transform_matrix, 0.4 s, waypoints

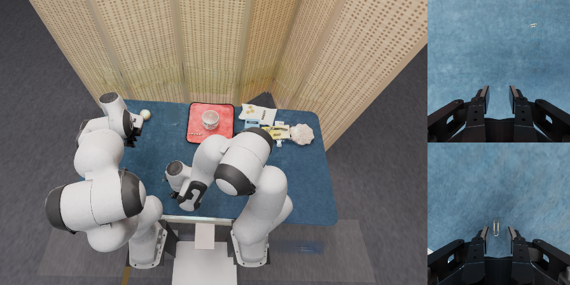R 192 84 30, -1 -2 -100, 57 -82 2, 27. L 393 325 232, 0 -1 -100, -100 6 0, 28. Camera -196 -44 1231, 51 -2 -86, -1 -100 2
right matrix: 0.824 0.566 -0.008 0.192 0.566 -0.824 -0.024 0.084 -0.020 0.015 -1.000 0.030; gripper: 0.027
left matrix: -0.058 -0.998 -0.001 0.393 -0.998 0.058 -0.005 0.325 0.005 0.001 -1.000 0.232; gripper: 0.028

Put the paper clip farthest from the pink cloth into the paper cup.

right matrix: 0.830 0.558 -0.010 0.191 0.558 -0.830 0.000 0.089 -0.008 -0.006 -1.000 0.018
